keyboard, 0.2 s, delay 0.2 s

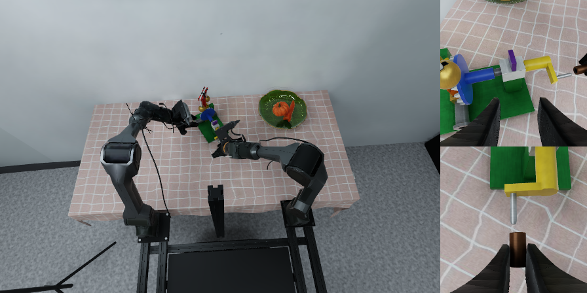R -1 925 478, -21 86 47, 86 -7 51, 13. L -127 848 564, 74 64 22, 29 0 -96, 29. Camera 1011, -2 89 46, 100 2 0

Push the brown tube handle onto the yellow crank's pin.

R> x13
